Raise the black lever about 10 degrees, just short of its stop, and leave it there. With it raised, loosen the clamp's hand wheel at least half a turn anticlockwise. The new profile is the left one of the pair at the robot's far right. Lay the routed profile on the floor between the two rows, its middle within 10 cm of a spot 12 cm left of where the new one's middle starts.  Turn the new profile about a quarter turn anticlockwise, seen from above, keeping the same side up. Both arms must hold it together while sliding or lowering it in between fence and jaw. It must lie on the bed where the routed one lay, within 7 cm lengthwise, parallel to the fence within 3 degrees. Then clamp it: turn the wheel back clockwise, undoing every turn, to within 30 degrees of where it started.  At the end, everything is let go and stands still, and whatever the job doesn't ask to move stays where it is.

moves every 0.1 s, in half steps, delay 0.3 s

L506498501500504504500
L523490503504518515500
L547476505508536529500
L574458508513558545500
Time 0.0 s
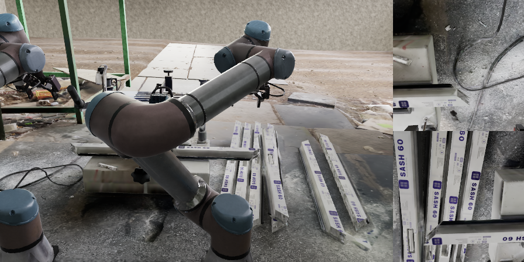C523 R545592532500588547400498503087 L361590536502588548400499506087

L596442510519574556500
L611430511524584563500
L614422510529584563500
L606424508528578556500
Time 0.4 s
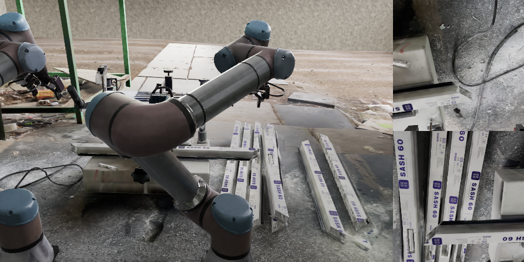C523 R545592532500588547400498503087 L366588536499587550402488518087

L585436504525562544500
L559454503517542529500
L535472502512524517500
L518484500506512510500
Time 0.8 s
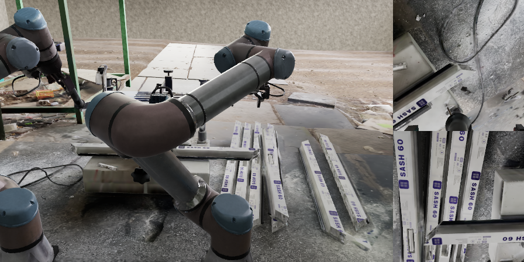C523 R545592532500588547400498503087 L380579538496579561423459549087

L509490500503506504500
L504494500
L503496499
hold
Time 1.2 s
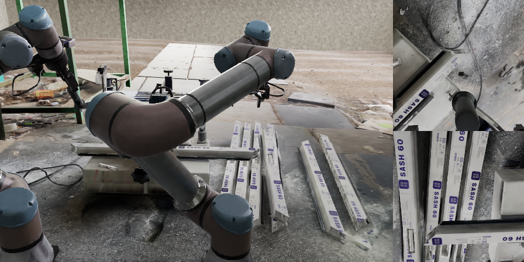C523 R545592532500588547400498503087 L384576538497576564431452554087

hold
hold
hold
hold
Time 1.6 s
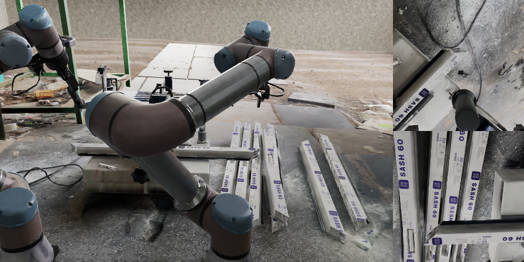C523 R545592532500588547400498503087 L385575538497576565432451555087

L499508506
L503526521
L502548541
L500570558
L495580564
L491572558
L492554543
L493534528
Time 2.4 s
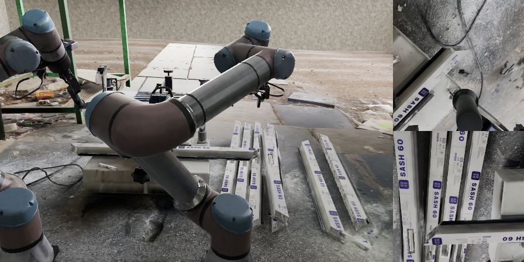C523 R545592532500588547400498503087 L385579541498576565432452555087

L495520515
L496512507
L498508504
L499506502
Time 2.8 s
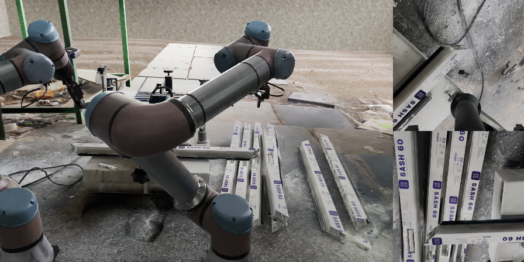C523 R545592532500588547400498503087 L385586547498576565432451555087

L499504502
hold
hold
hold
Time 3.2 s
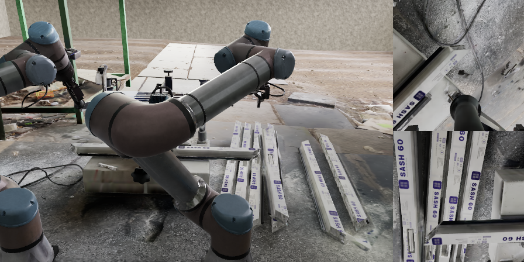C523 R545592532500588547400498503087 L384587548498576565432451555087

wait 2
L500498500500500500460
L500498500500500500460
L500498500500500500460
hold
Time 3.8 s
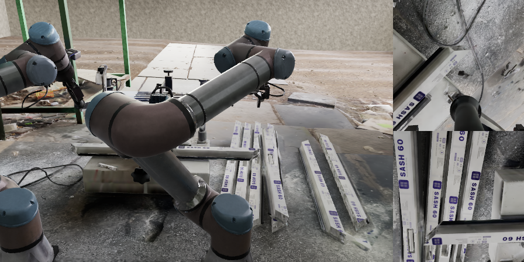C523 R545592532500588547400498503087 L384587548497576565432451555087

L500498500500500500460
L500500500500500500460
L500500500500500500460
L500502500500500500460
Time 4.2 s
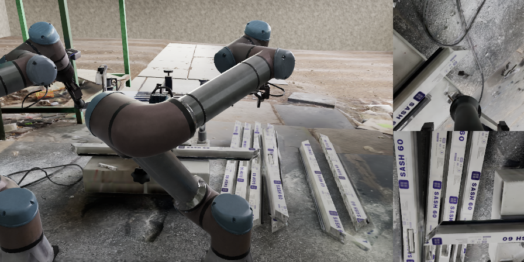C523 R545592532500588547400498503087 L384587548497576565432451555047

L500474504493500501460
L500500500500500500500
hold
L498506499
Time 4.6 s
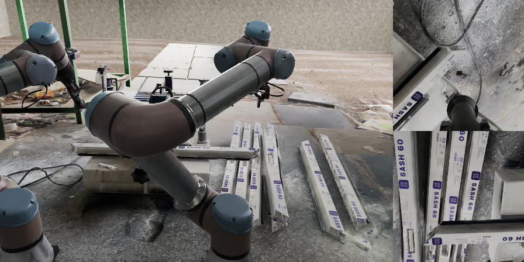C523 R545592532500588547400498503087 L384587548497576565432451554030

L498506499503500499514
L498504499
hold
hold
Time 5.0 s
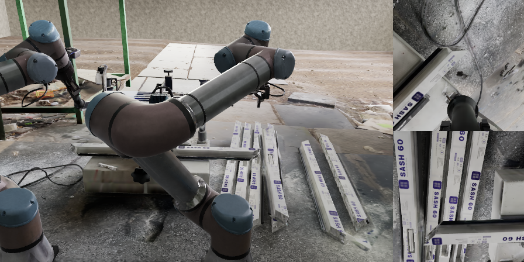C523 R545592532500588547400498503087 L384587548497576565432451554030

hold
L498502499500500500486
L500502500500500500486
L500502500500500500460
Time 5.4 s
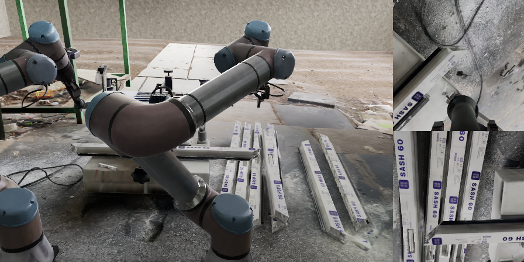C523 R545592532500588547400498503087 L384587548497576565432451554044

L500500500500500500460
L500500500500500500464
L500498500500500500469
L500500500500500500469
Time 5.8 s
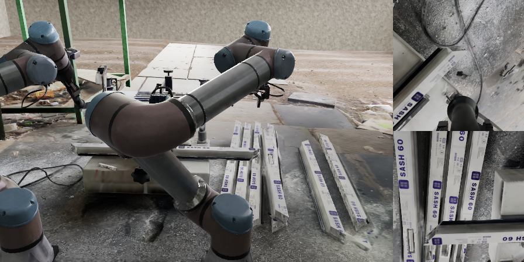C523 R545592532500588547400498503087 L384587548497576565432451554033

L500500500500500500469
L500474504493500501490
L500446509487500500490
L499420515479500501490
L501404521475500501490
L501396525473500500490
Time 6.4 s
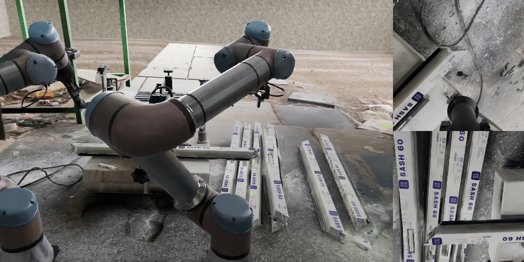C523 R545592532500588547400498503087 L384586548497577564432451555030

L499392529473500500490
L500418522479500501490
L500444518487500500490
L499468511491500500490
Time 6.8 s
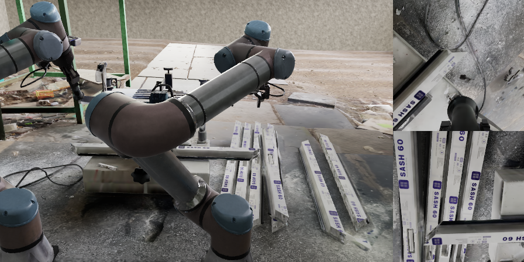C523 R545592532500588547400498503087 L384574551496583555432458560030

L499484506
L500492504
L499496502
hold
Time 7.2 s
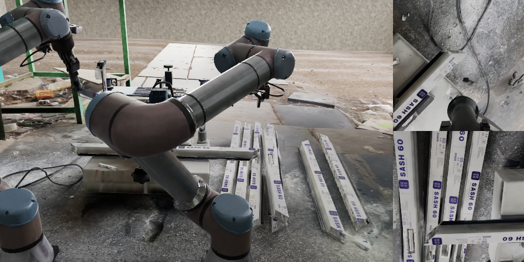C523 R545592532500588547400498503087 L384568553497586550432461562030

hold
hold
hold
L499498502502500501540
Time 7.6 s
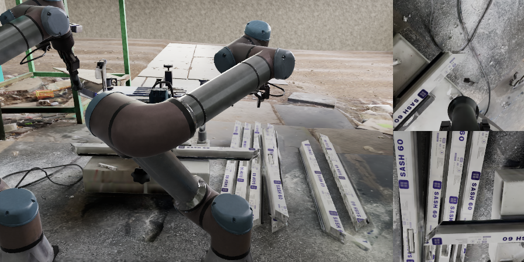C523 R545592532500588547400498503087 L384567553497587550432462562030

L499498502502500501540
L499498502502500501540
L499496502502500501540
L501478489500500500540
L504460478500500500538
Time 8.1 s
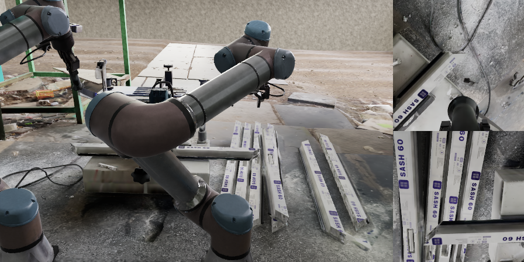C523 R545592532500588547400498503087 L384567553497587550432462562031

L510426453496500498523
L516396432496502496517
L532382413488504492515
L546374398483506489506
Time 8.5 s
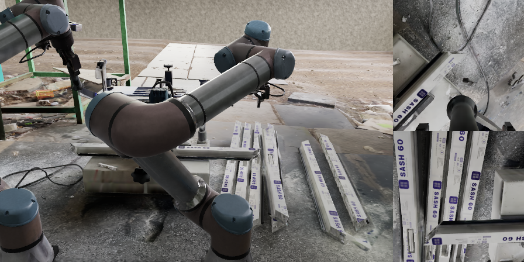C523 R545592532500588547400498503087 L384564551496587550432461562072

L563380388474510485500
L576386384469512482500
L584390381464512478500
L588394378462514477500
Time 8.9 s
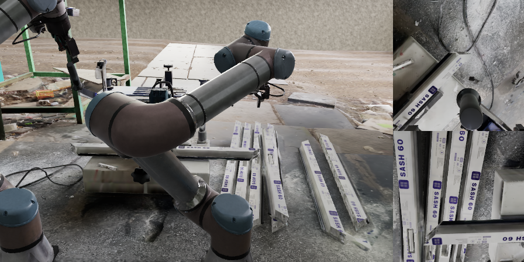C523 R545592532500588547400498503087 L388550541501589546432467565087

L590396377461514476500
L593396377461514476500
L593396377461514476500
L595396377461514476500
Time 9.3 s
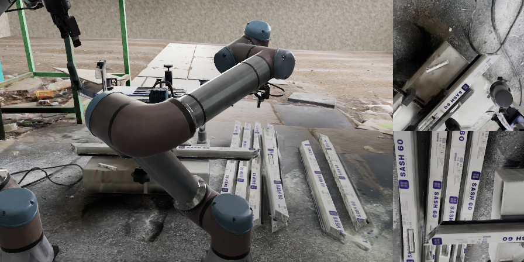C523 R545592532500588547400498503087 L398537526511594532433483573087

L572422406469510482500
L548448435479508487500
L528472462487504494500
L514486480493502496500
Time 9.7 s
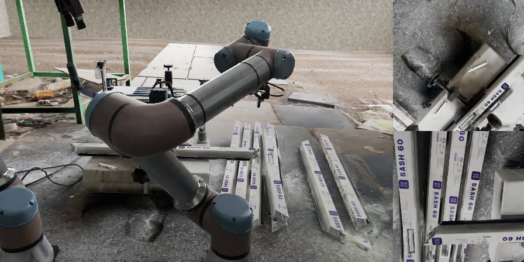C523 R545592532500588547400498503087 L408525514521596517437500577087

L507494490
L504498496
hold
hold
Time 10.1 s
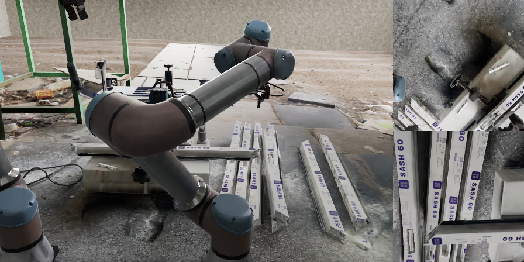C523 R545592532500588547400498503087 L412520507525596510439508579087

hold
hold
hold
R497500501500498500500
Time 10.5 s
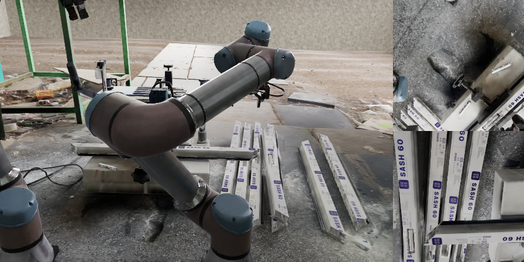C523 R545592532500588547400498503087 L413520507526596509439509579087

R494504504499492497500
R485508508498482495500
R474514512497470492500
R462520517495458488500
R449526521495444484500
R437532524494432481500
R424538527496420478500
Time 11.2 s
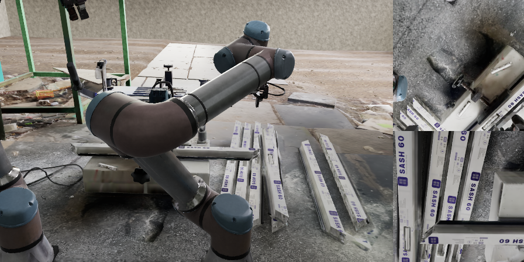C523 R543593533498589546400501495087 L413521507525596509439509579087

R412544528495410475500
R402550527496400473500
R391554526496390473500
R381558523496382471500
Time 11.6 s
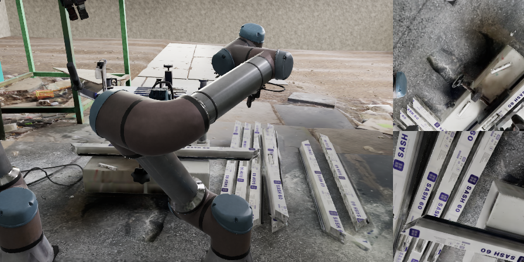C523 R535597536492590543406508466087 L413520507526596509439509579087

R372562519497376470500
R364564513499370470500
R357568505501366471500
R352570497503364472500
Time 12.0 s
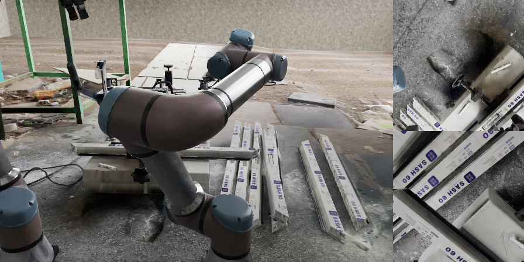C523 R523603539486592537428516432087 L413520507526596509439509579087

R347572488503362472500
R344572480504360475500
R346574472505360476500
R348574464506362479500
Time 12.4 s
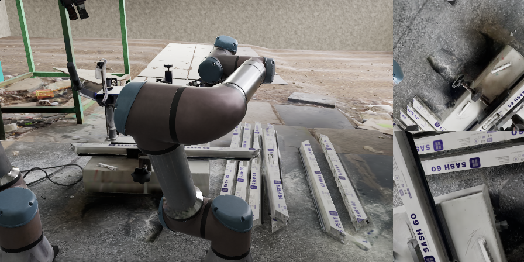C523 R506610540479594527477522405087 L413520507526596509439509579087

R352572457507364481500
R357570451506368483500
R364568445505374485500
R373566441506380487500
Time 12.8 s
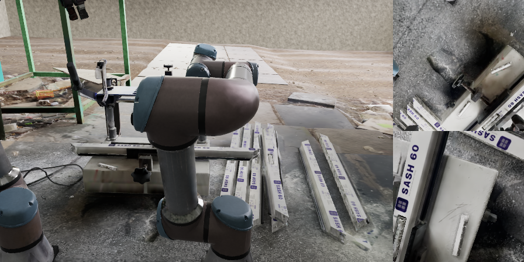C523 R486620536476596514542523412087 L413520507526596509439509579087

R383562439505388489500
R395558441504396491500
R408552443504408491500
R421546447504418493500
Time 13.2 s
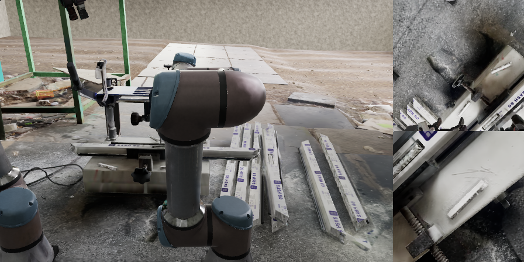C523 R471627531477597506578522442087 L413520507526596509439509579087

R434538454503432495500
R447530462502446496500
R462522472502462496500
R478514482501476498500
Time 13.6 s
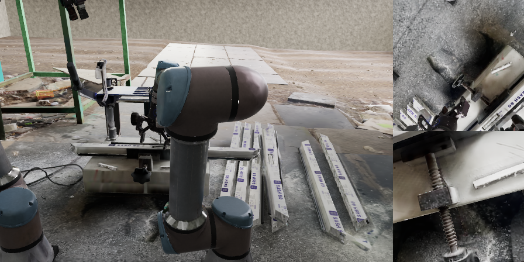C523 R458634523480598498596519481087 L413520507526596509439509579087

R487510489501486498500
R494506495500492500500
R497504496
hold
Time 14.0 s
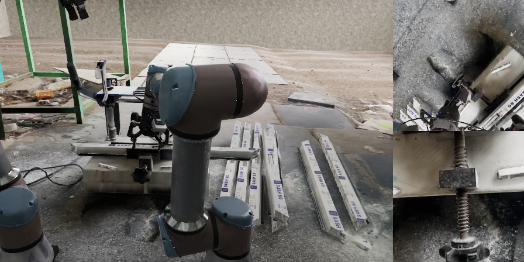C523 R454636520482598496598518496087 L413520507526596509439509579087

hold
hold
hold
hold
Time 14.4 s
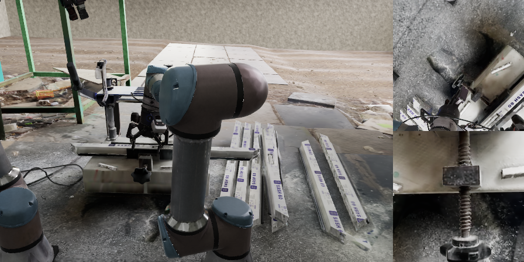C523 R454636520482598496598518498087 L413520507526596509439509579087

hold
R496516503
R488558505
R478608504
R471652499
R469670491
R475650487
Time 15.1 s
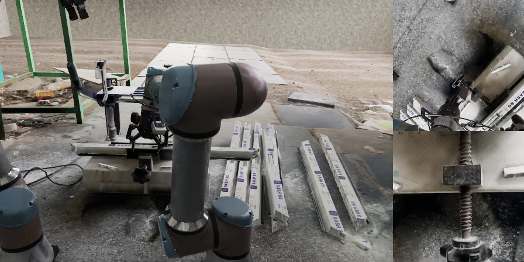C523 R453641520482598495598518498087 L413520507526596509439509579087

R482608487
R489566490
R496536494
R499516497
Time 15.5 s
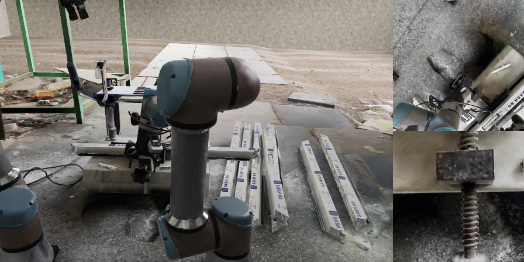C523 R449659519482598495598518498087 L413520507526596509439509579087

R501508498
hold
hold
hold
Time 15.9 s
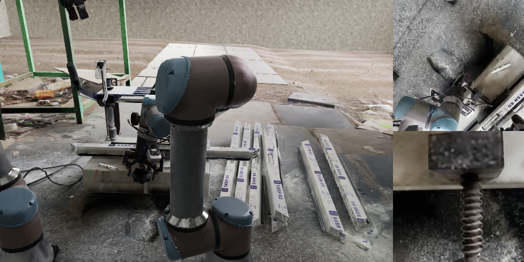C523 R449664519482598495598518498087 L413520507526596509439509579087

hold
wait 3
R499496502
R499496502
R499498502500500500487
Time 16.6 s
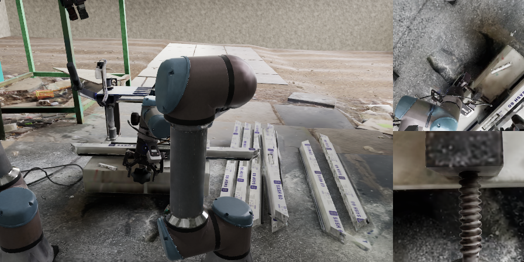C523 R449664518482598495598518498087 L413520507526596509439509579087

R499498502500500500487
R500500500500500500487
hold
R503504499
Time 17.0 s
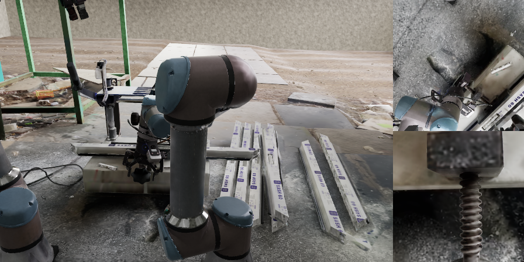C523 R449664518482598495598518498087 L413520507526596509439509579087

R503504499
R503504499
R503504499
R503504499
R503504499
R503504499
R503504499
R503504499499500497500
R503504499500500496500
R504504500503502490500
R504504500503502486500
R504504500504502479500
R506504501505502476500
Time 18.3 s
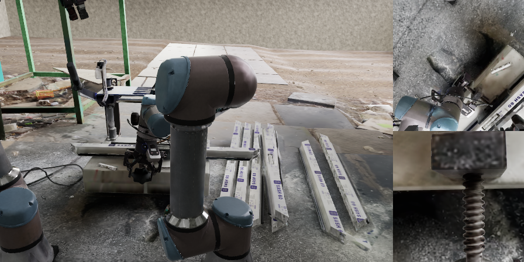C523 R448663519482598496598518498076 L413520507526596509439509579087

R506504501506500470500
R506504501508500466500
R506504501508500462500
R506504501509500460500
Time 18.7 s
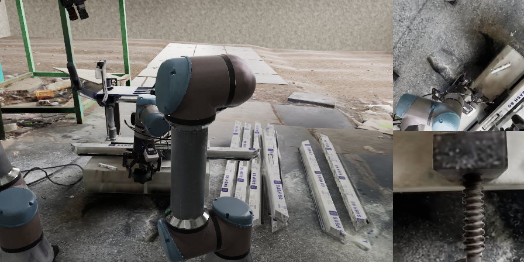C523 R449663519489599497599511498076 L413520507526596509439509579087

R506504501509500460500
R507504499509498460500
R506504501509498460500
R506502501509498460500
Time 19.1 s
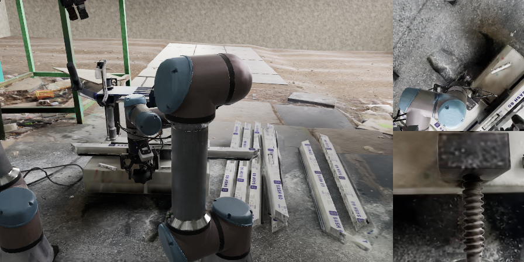C523 R450663519504600501600496498076 L413520507526596509439509579087

R505502498510496458500
R505502498508496457500
R505502498508496457500
R504502500508496457500
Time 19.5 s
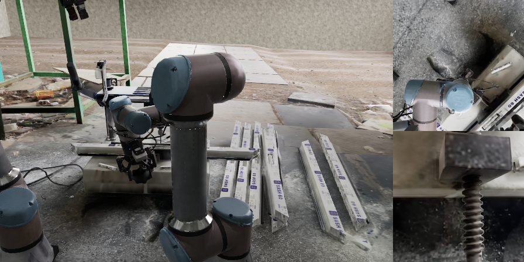C523 R450663519521598505598479498076 L413520507526596509439509579087

R504502500508496457500
R504502500508494457500
R503502499508494457500
R503502499508494457500
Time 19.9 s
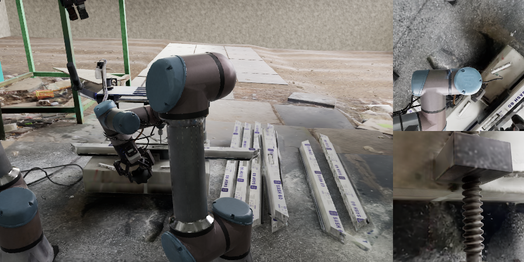C523 R451663520540591510592460499076 L413520507526596509439509579087

R503502499509492455500
R503502499509492455500
R501502498507492454500
R501502498507492454500
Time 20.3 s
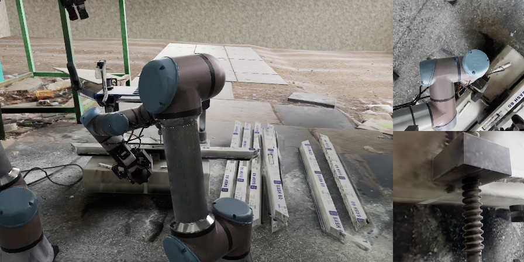C523 R452663520554583513584446499076 L413520507526596509439509579087

R501502498507492454500
R501502498507490454500
R501502498505490453500
R499502497505490453500
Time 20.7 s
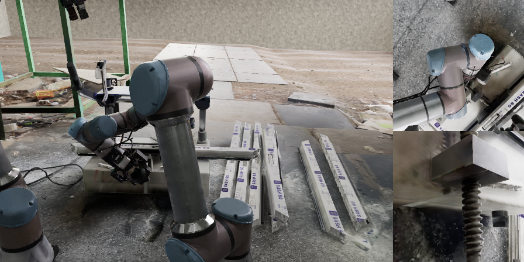C523 R453662520568571518572431499076 L413520507526596509439509579087

R499502497505490453500
R499502497504488453500
R499502497504488453500
R499502497504488453500
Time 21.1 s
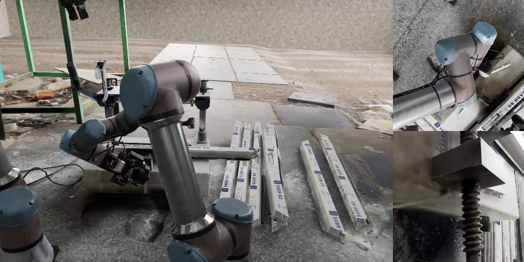C523 R453661520581554523555417500076 L413520507526596509439509579087

R497502496504488453500
R497502496504488453500
R497504496501488453500
R497504496501488453500
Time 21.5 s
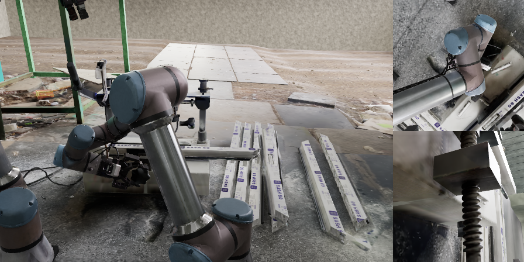C523 R454660521588538528540408500076 L413520507526596509439509579087

R497504496501488453500
R497504496501488453500
R497504496499486453500
R497504496499486453500
